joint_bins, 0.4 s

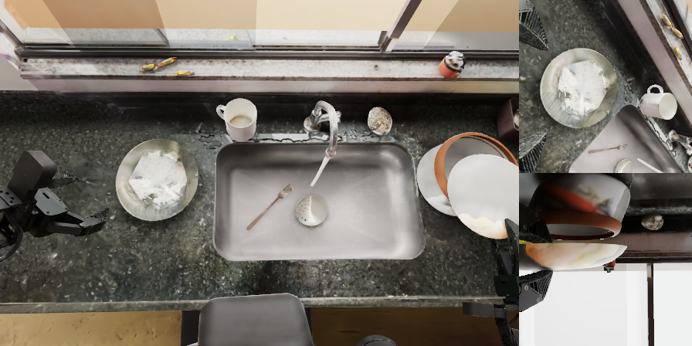R joints 60 -31 -61 -100 32 -41 -12, 290 -603 267, 100 0 0, 0 0 100, 32. L joints 76 85 120 -129 96 85 -21, 353 315 343, 42 -38 -82, -67 -74 -1, 95. Camera 151 4 1118, 30 -4 -95, -2 -100 3

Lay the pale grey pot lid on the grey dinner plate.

175 101 123 90 157 124 90 0 128 128 128 128 128 128 128 254
